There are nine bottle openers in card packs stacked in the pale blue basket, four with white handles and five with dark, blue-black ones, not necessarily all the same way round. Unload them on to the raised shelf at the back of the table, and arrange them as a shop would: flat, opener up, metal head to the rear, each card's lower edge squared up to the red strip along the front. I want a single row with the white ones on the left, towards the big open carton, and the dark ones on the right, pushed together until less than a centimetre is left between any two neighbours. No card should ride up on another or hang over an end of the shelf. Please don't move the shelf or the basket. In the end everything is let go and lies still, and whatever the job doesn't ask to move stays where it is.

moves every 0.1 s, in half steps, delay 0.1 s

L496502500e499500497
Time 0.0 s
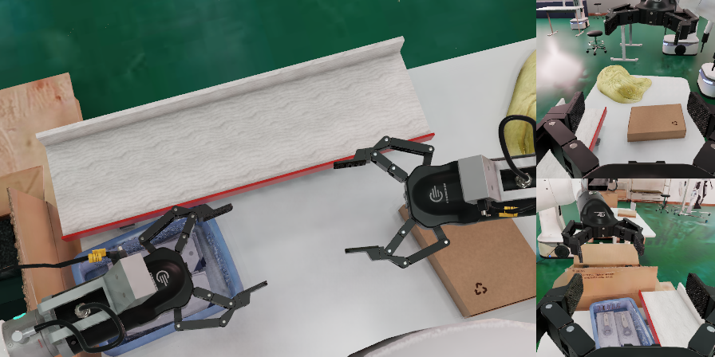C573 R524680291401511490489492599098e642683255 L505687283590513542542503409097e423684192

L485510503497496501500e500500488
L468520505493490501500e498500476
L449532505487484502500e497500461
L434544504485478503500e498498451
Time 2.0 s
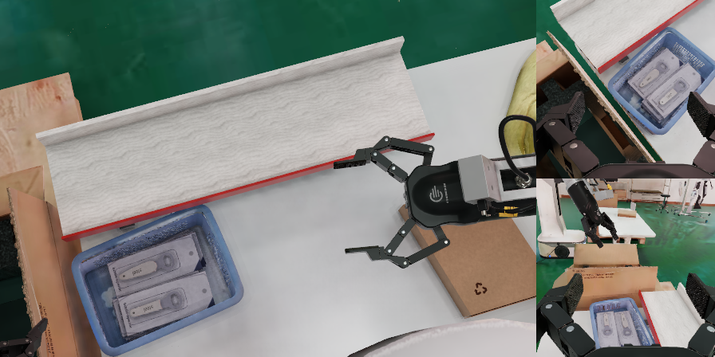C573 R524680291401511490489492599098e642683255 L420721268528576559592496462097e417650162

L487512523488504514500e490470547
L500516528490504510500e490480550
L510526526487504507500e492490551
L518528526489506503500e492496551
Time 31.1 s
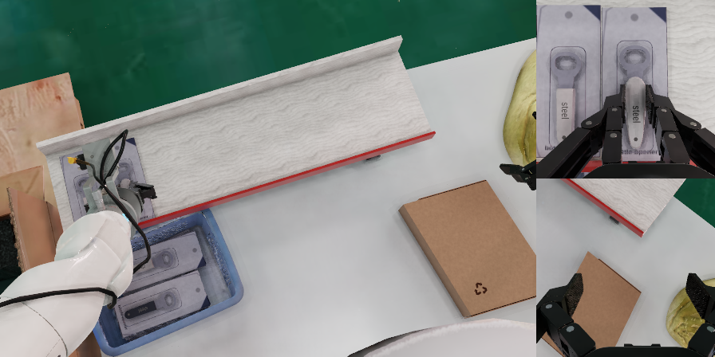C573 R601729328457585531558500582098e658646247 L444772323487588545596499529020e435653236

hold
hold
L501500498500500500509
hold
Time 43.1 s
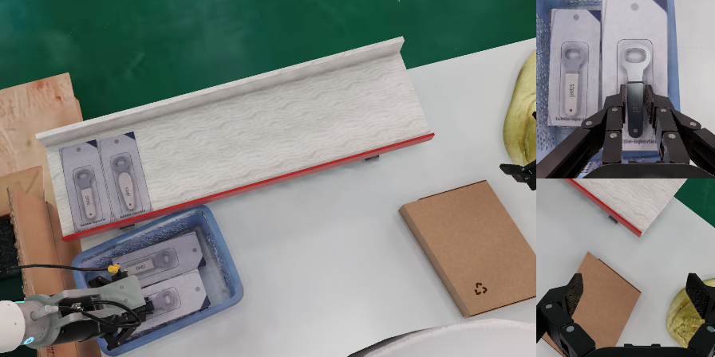C573 R601729328457585531558500582098e658646247 L456774270543589515537498407020e419662208

L538438554504478497490
L540472559505476498490
L539492549503478499490
L542492551501480498490
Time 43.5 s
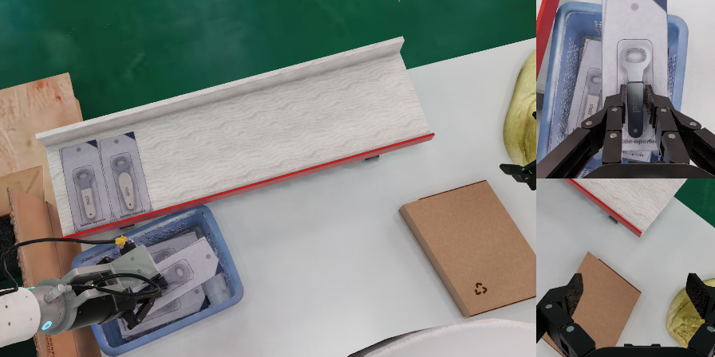C573 R601729328457585531558500582098e658646247 L464765280541588522553497415020e418656207

L543494559502476497490
L549492555502480497490
L548494553498482495490
L550494558497480494490
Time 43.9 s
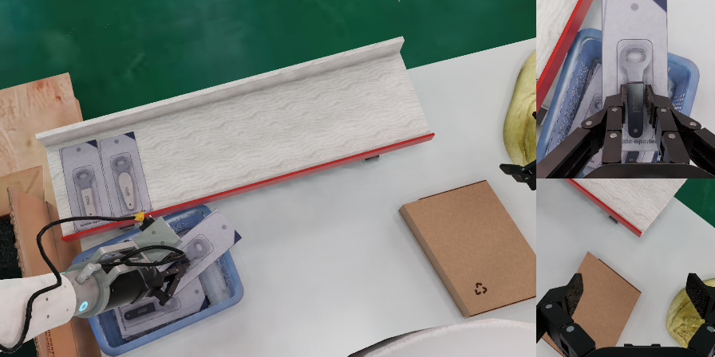C573 R601729328457585531558500582098e658646247 L473764289539587528567494426020e419656211

L553494560497480494490
L554494558497482496490
L557494557495480497490
L555492557497480498490
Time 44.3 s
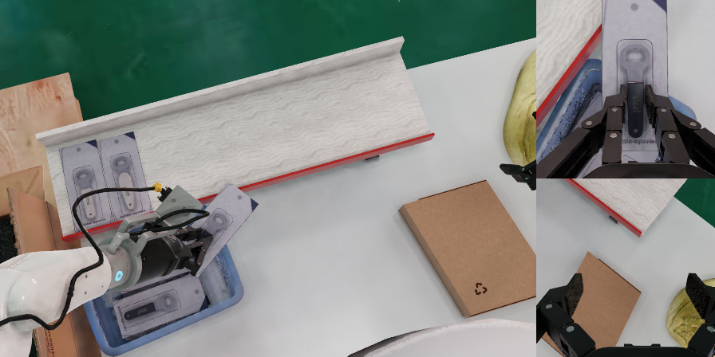C573 R601729328457585531558500582098e658646247 L482764300538587531578488439020e424656221

L554492558498480499490
L554494558498480499490
L555492554497482501490
L552492555499480502490
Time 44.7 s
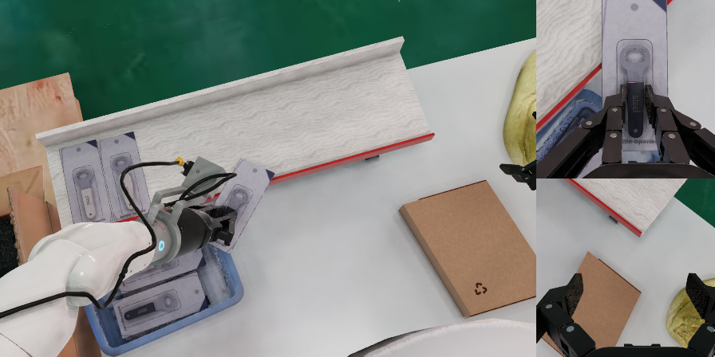C573 R601729328457585531558500582098e658646247 L492764310534588533588484454020e431654232

L553492560501476503490
L548492550501482503490
L553490548504484505490
L549492555504474505490
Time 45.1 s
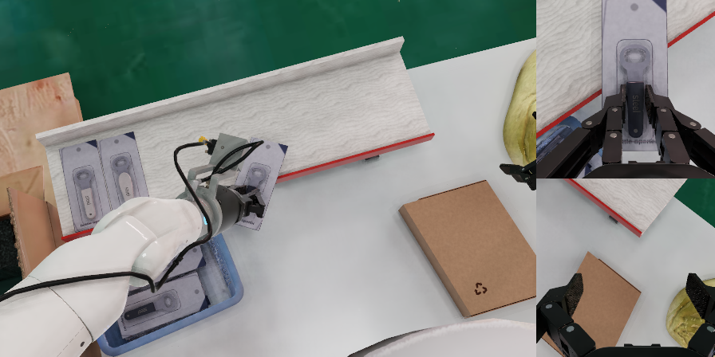C573 R601729328457585531558500582098e658646247 L501764320526589538595484472020e442651242

L549492544504486505490
L550492546508484502490
L544496552511474501490
L543496538510486503490
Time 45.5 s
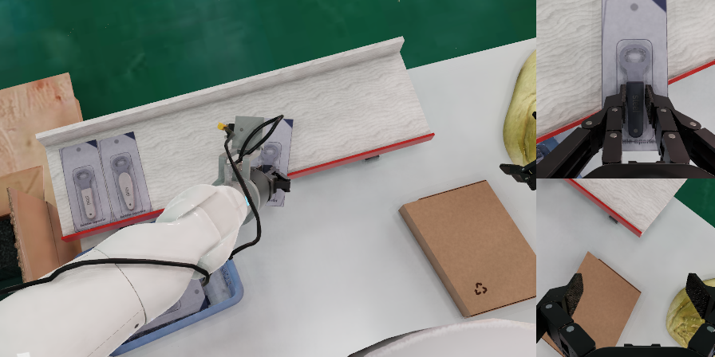C573 R601729328457585531558500582098e658646247 L508763330518588545598485491020e454650250

L549500532506488501490
L546500544504476500490
L549496544505480498490
L560498541502484497490
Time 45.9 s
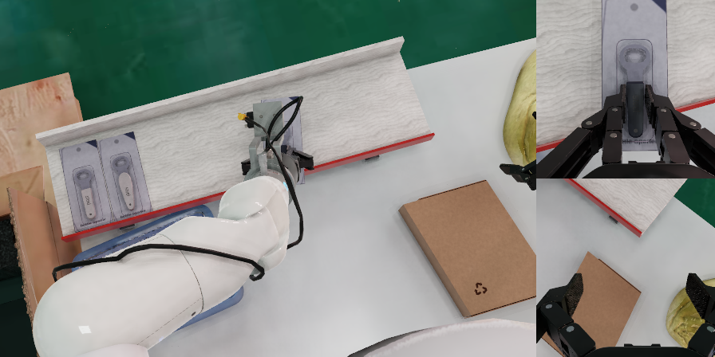C573 R601729328457585531558500582098e658646247 L516763338510586551599485505020e467653256

L551502545499478497490
L555500540499478497490e594536512
L550502517499490497490e560534504
L533518507498492499490
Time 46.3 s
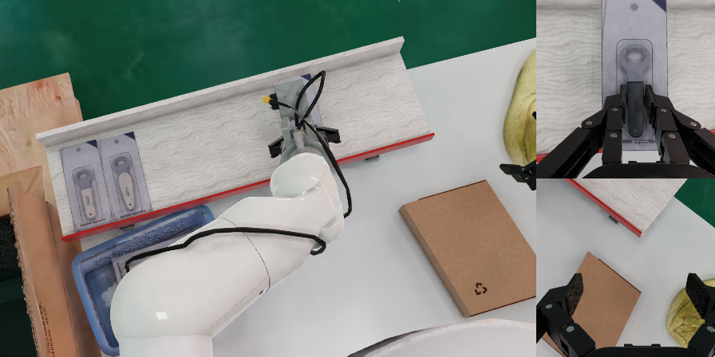C573 R601729328457585531558500582098e658646247 L525762347505585553597483519020e483657259

L518522513498490499490
L524518514501492498490
L527516509499494497490
L521512507
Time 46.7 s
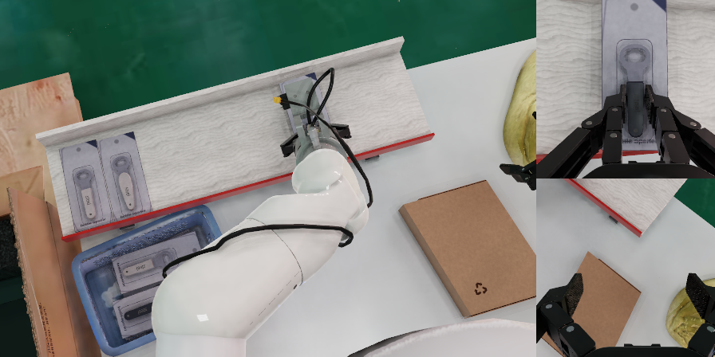C573 R601729328457585531558500582098e658646247 L528766349501585552595483525020e491662259

L514506503e519518495
L512508500e507520495
L501514498
L497516498500498500490
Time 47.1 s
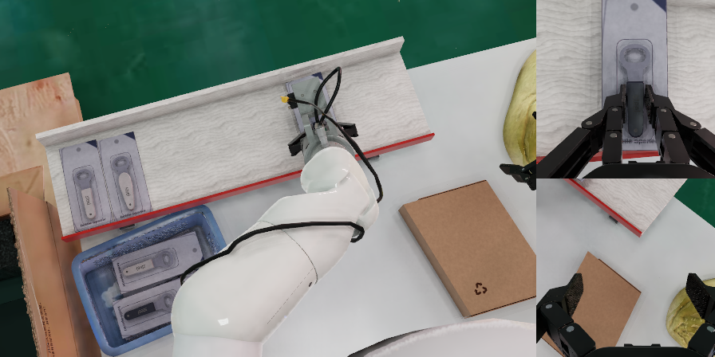C573 R601729328457585531558500582098e658646247 L531768350502585552595483526020e495665258

L503514499
L502510501
L502504501
hold
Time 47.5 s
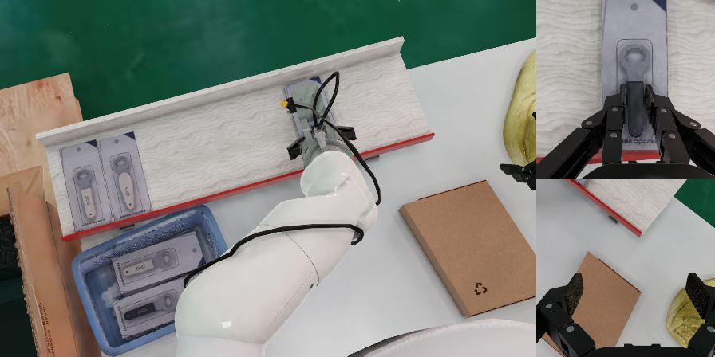C573 R601729328457585531558500582098e658646247 L531771350501585552595482526020e496667257

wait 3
L498500499502498501506
hold
L500504496499502502500
L497506496
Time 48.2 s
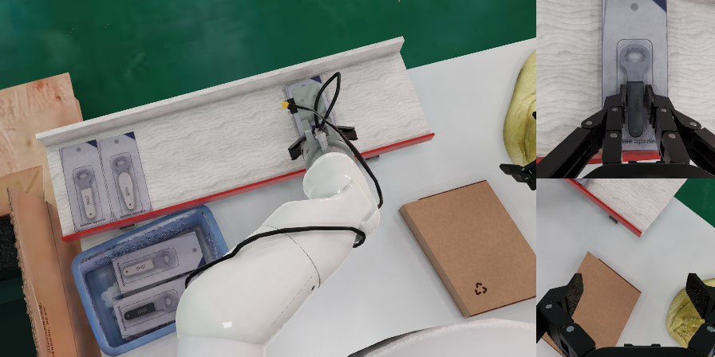C573 R601729328457585531558500582098e658646247 L531771350501585553595483526020e496667257

L501504498500498500508
L501502498
L502502497500498500514
Le505514496
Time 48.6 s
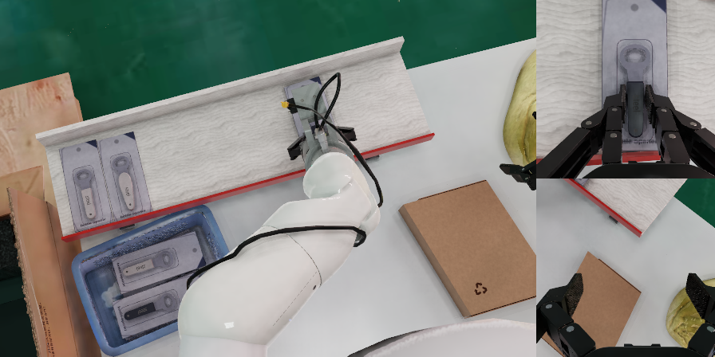C573 R601729328457585531558500582098e658646247 L530771350500585552595483526021e497667257

L501502498500498500511e505516496
L501504498
hold
hold
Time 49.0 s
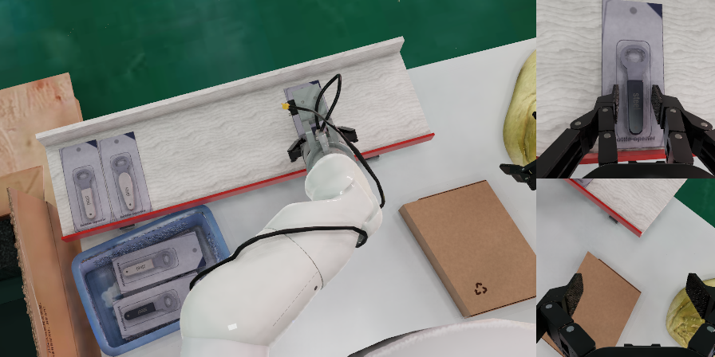C573 R601729328457585531558500582098e658646247 L531772349500585552595484527033e497669257

hold
hold
hold
hold
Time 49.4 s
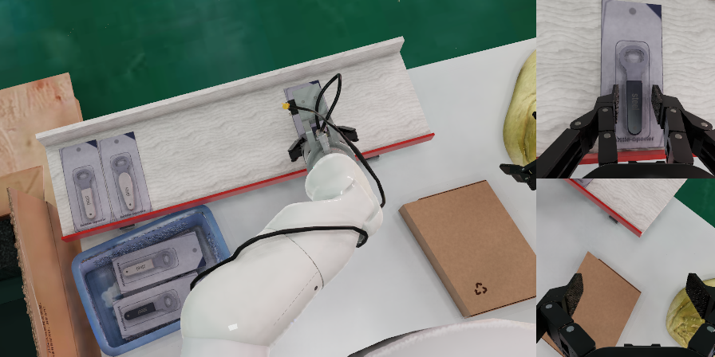C573 R601729328457585531558500582098e658646247 L531772350500585552595483527033e497669257

hold
L499484497499508502500
L498470495501514503500
L479458488502522505500
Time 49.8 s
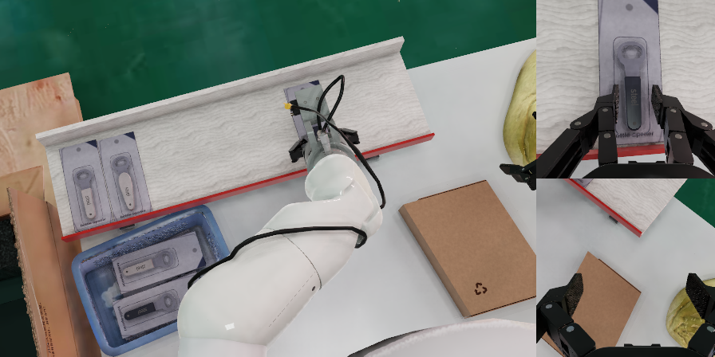C573 R601729328457585531558500582098e658646247 L532770348502586552596484523033e494668257

L456460480502526508500
L431474472502524508500
L420488466501524507500
L420494466501522507500
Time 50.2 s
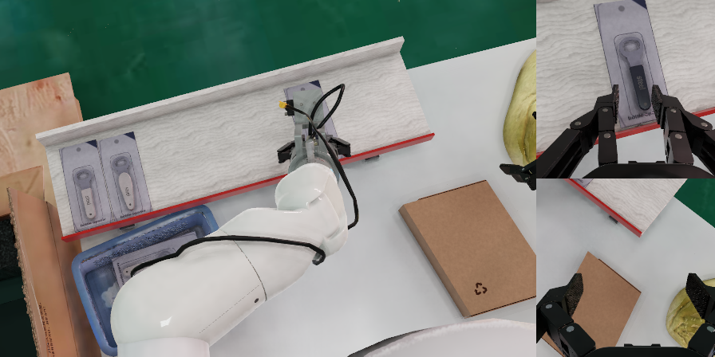C573 R601729328457585531558500582098e658646247 L527764342509585552599488503033e478664257

L424494468500520504500e404498471
L428498464498522503500e409496467
L429500462498518503500
L430500461495520504500
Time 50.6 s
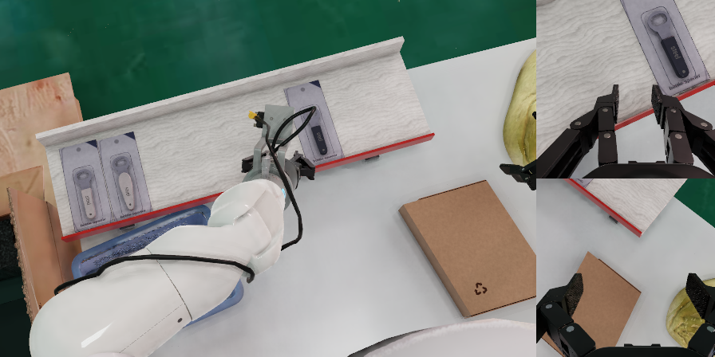C573 R601729328457585531558500582098e658646247 L514764334514586549599492485033e459663252

L431496463494524503500
L437496469494518499500
L438496467497516498500
L437496462500522500500
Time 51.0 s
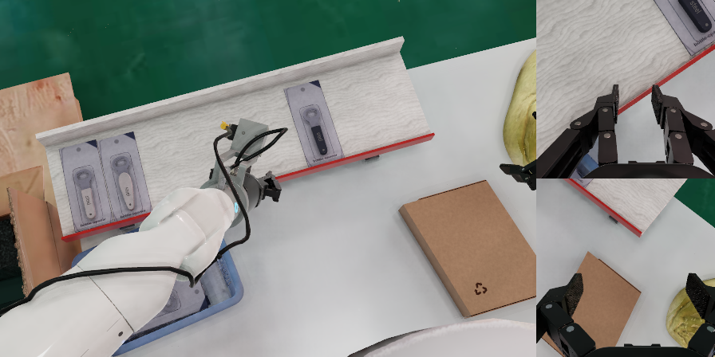C573 R601729328457585531558500582098e658646247 L503764326520588542594494468033e446660245

L437496465500520500500
L436496464500518500500
L437496462503520499500
L431498459504518500500
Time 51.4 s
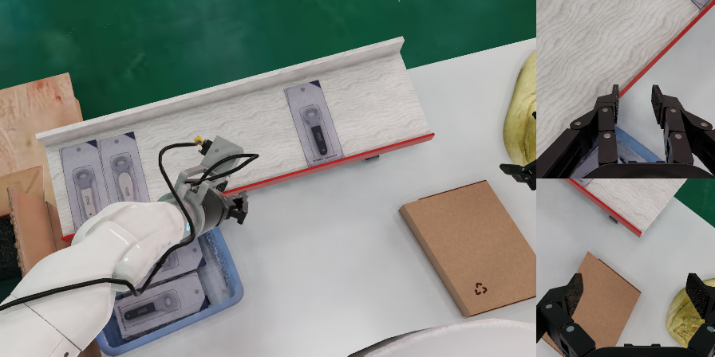C573 R601729328457585531558500582098e658646247 L492764318527588539587496450033e435659235

L431500456503516502500
L435500456504518505500
L435500456504518505500
L458500469502510501500
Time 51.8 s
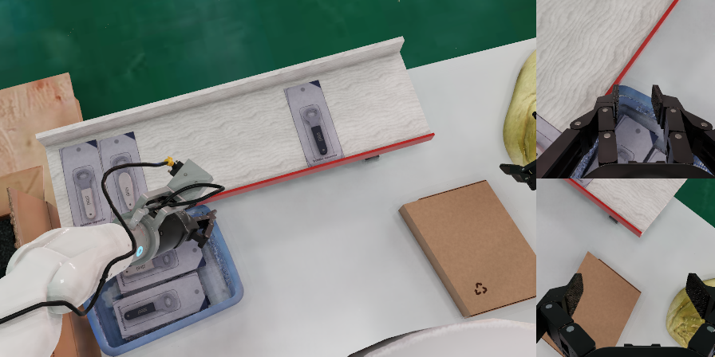C573 R601729328457585531558500582098e658646247 L479764310530588538578501437033e427659224

L455500470501508503500
L449500464505518507500
L433502455505518507500
L455502470503508504500
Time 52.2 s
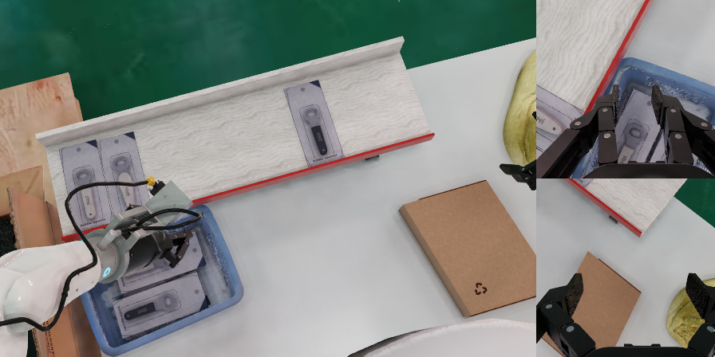C573 R601729328457585531558500582098e658646247 L470764303531588536569506427033e422659217

L457502471499510502500
L452502464500522504500
L439504457498518503500
L451524461500522504500
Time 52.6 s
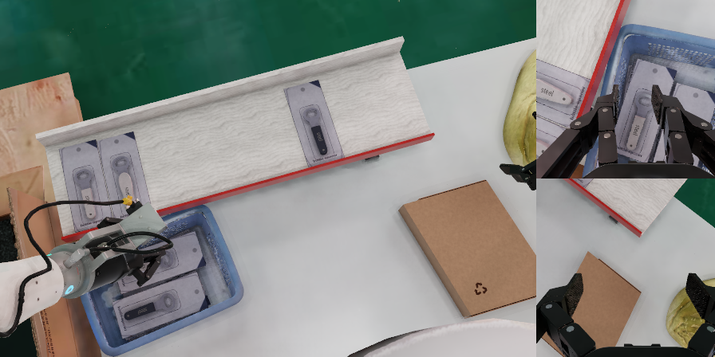C573 R601729328457585531558500582098e658646247 L460764297532589533558509419033e420660212

L455542466500526504500
L469542469498520503500
L493542484497514501500
L504542497500512500500
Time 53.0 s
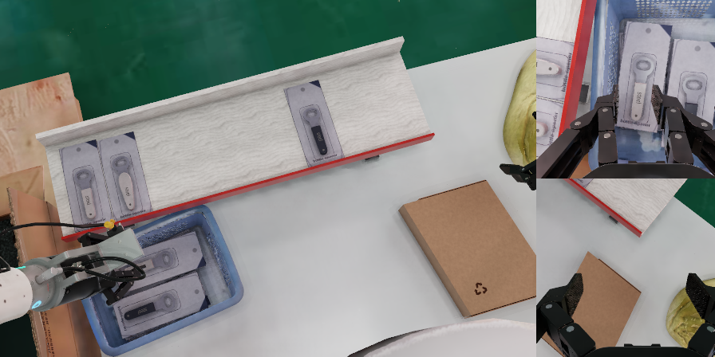C573 R601729328457585531558500582098e658646247 L451772290534590528544511411033e421663212

L506542497499510502500
L506534497499508502500
L502524501500506500500
L501520503500504500500
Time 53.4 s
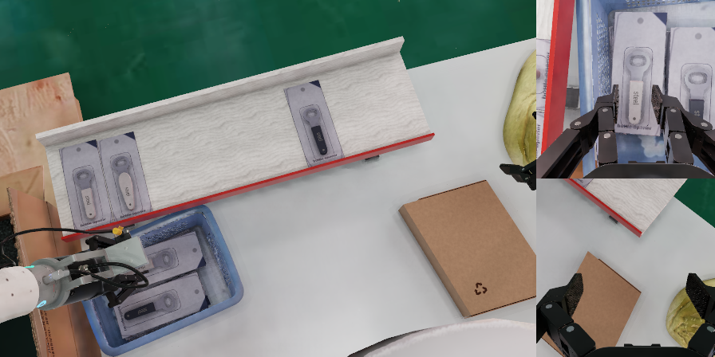C573 R601729328457585531558500582098e658646247 L451779290534591525537512408033e423667215

L504516500
L506514501500504500500
L501514503
L503514502500504500500
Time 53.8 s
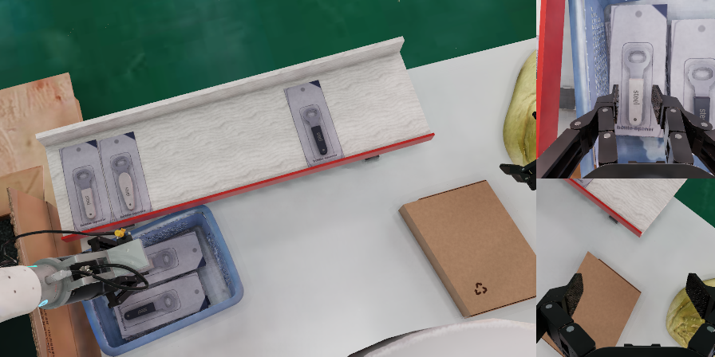C573 R601729328457585531558500582098e658646247 L451783290534591524535512407033e425669217

L504514500
L504508500
L503502502
hold
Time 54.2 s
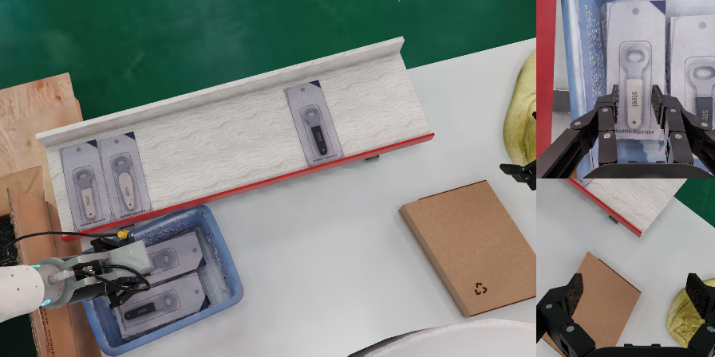C573 R601729328457585531558500582098e658646247 L451785289535591523533511406033e426670219

hold
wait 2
L502508501
L503516502
L503520499
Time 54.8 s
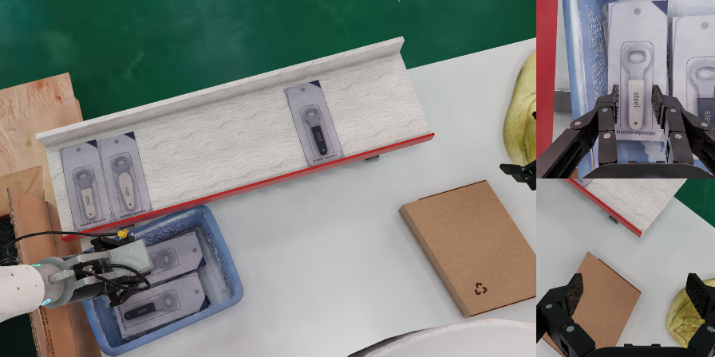C573 R601729328457585531558500582098e658646247 L451786290535591524533512406033e426671219

L503516502498502499500
L502510501
L508510502
L506512501
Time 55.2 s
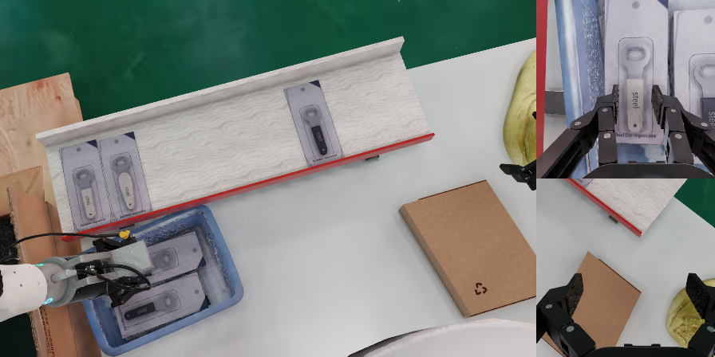C573 R601729328457585531558500582098e658646247 L451789290535591523532511406033e428673221

L503514499
L502508501500500500466
L501504503500498500466
L499502502500498500478
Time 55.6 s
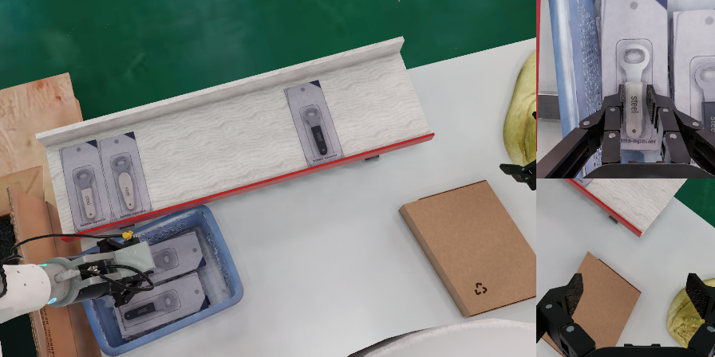C573 R601729328457585531558500582098e658646247 L452790290535591522532510406021e429674222

L497502501500500500481
L498502499500500500481
L500502500500500500481
hold
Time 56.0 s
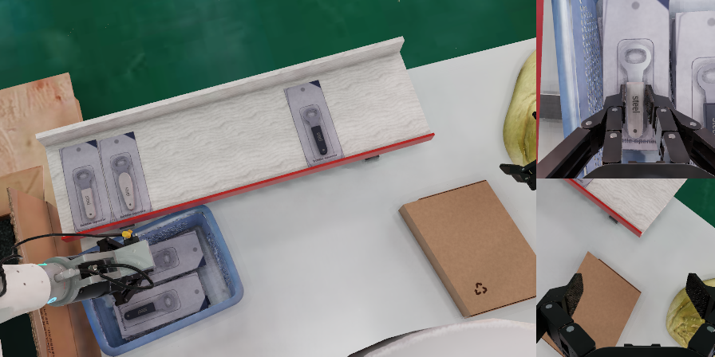C573 R601729328457585531558500582098e658646247 L452790290536591523533511406020e429674222

hold
hold
hold
R481510505500504500460 L498480499
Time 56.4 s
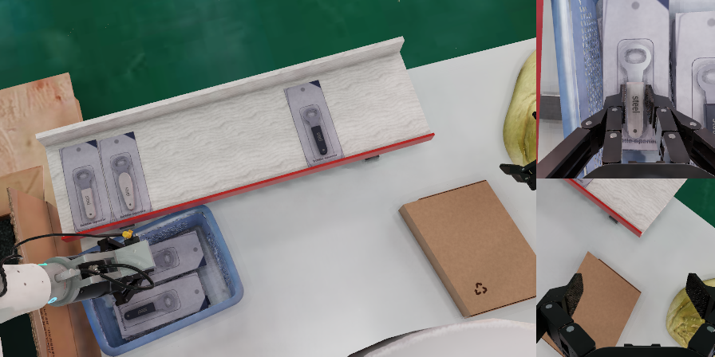C573 R601729328457585531558500582098e658646248 L452790290536591523533511406020e429674222

R465518510500508500460 L498458499
R447528512496506500460 L496436503
R440532517493508501464 L494424506
R446528515493506501477 L493434505
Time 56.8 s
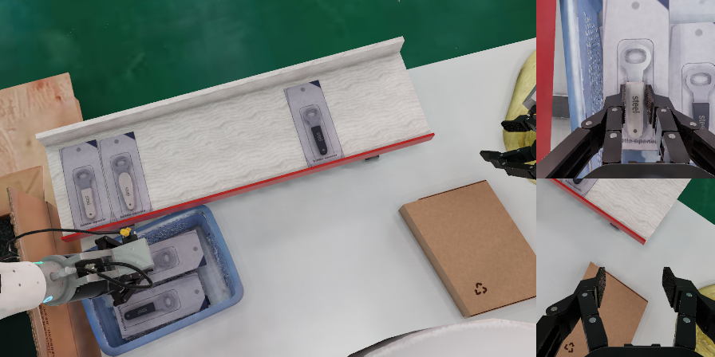C573 R594732331458585532563502578052e656646250 L453783289536591522533510406020e426669220

R448528514493506501488 L494434510502496501490
R443532516491508500500 L497432510500492500490
R436534516491508500500 L499424513502492501490
R457522510496504500500 L497448510502494501490
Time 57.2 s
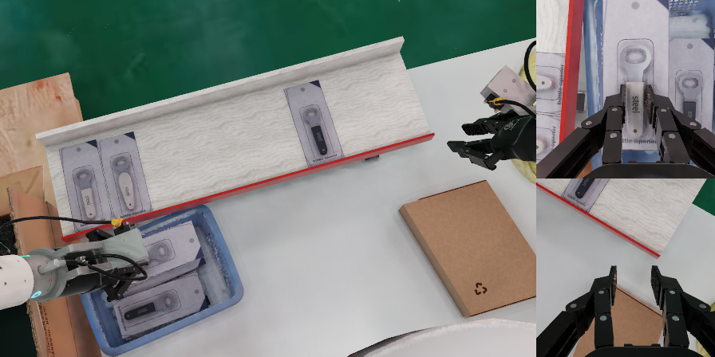C573 R582738334459587529568508573035e651645259 L453770291535591523537509407020e423663217

R459524511496506500500 L498472515502490501490
R450532515492512498500 L500484521500480500490
R434534515493510496500 L505482528503478499490
R456520512497504496500 L500486521504486500490
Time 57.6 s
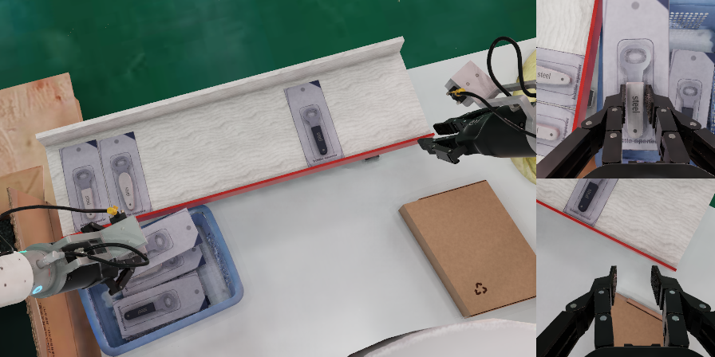C573 R572744336462588527573511568035e644645267 L453764293533591526547509412020e422659215

R457522510498506495500 L499494518502486501490
R450530515497514494500 L502496522500480500490
R431534516497510494500 L508494527503478499490
R455522511498506495500 L504494521504486500490
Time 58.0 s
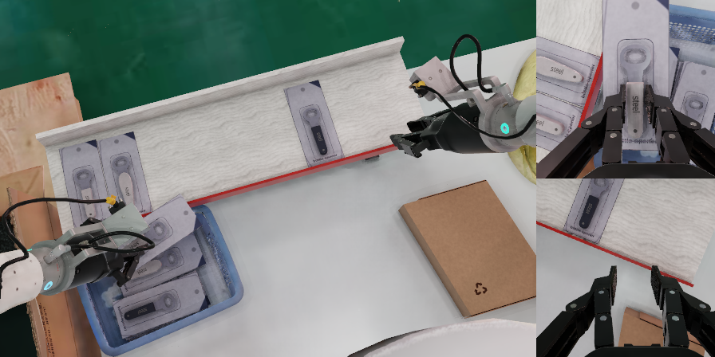C573 R562749339467590528579510561035e634645274 L454764297529591531559509420020e421659214

R457524510501508494500 L501496519502486501490
R450530515501516494500 L502498522500480500490
R432532515502514492500 L508496527502480501490
R455520511503506495500 L507494520502488501490
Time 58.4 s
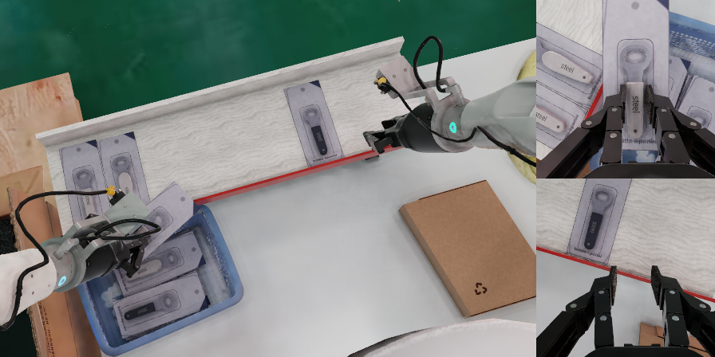C573 R552754342473591531585507552035e622645281 L454764301524591535570508429020e421658214

R456522512506508494500 L507494520502488501490
R453530517507518495500 L506494526503480499490
R430536514510512494500 L509494528503480499490
R456524509506506497500 L505494519502488501490
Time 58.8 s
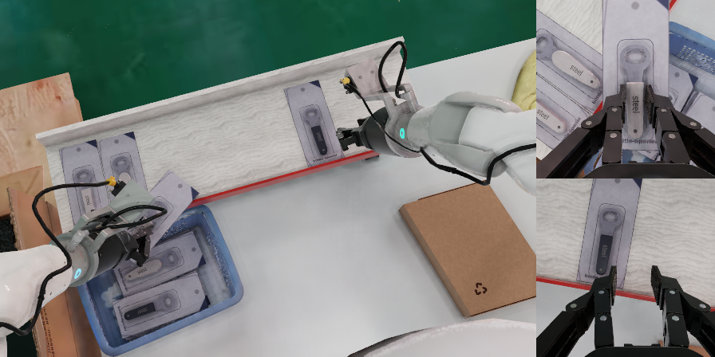C573 R542759345480591537590503543035e609647286 L455764305520590538579508439020e421658215

R459524511510510499500 L509494526500484500490
R456532521515522502500 L510496535497472496490
R458528506510508499500 L513494530499482497490
R477518503505504498500 L511494529498480499490
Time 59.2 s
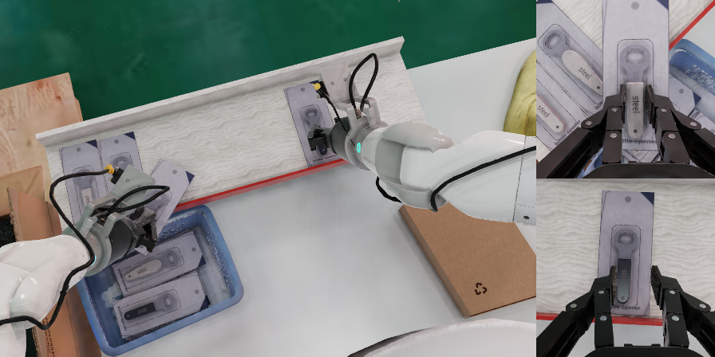C573 R532765348484588545594501533035e596652288 L456764309515591539588506453020e423657220

R497512514506514501500 L506496533496468500490
R496512503503508499500 L514494540499468502490
R500506500 L518494542499468502490
R503500502e508520498 L515496538501470503490
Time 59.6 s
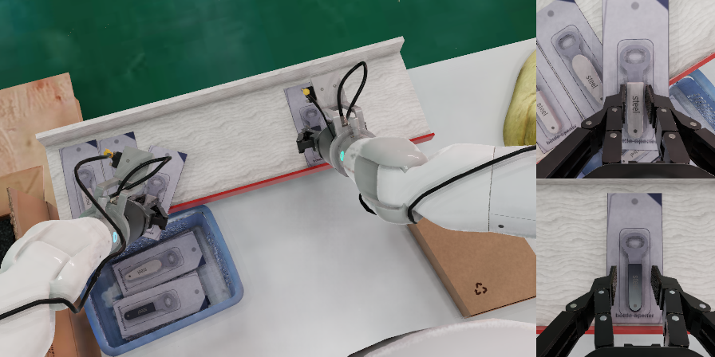C573 R530767349486586548596500528035e592655288 L457765315506592540597504476020e428657227

Re511524497 L514494540503468504490
R504502500 L515496538504468505490e545492551
R506502501 L517496539507468504490
L516496541507468504490
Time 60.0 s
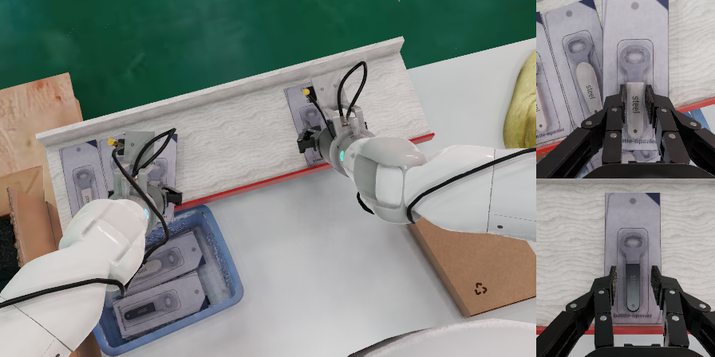C573 R531767349487587548596499528035e592658288 L458765322494591541600505503020e436657237

L514498540503468502490
L516514525501478503490
Re506520497 L517522514500488500490
Re506522497 L515524506500492500490
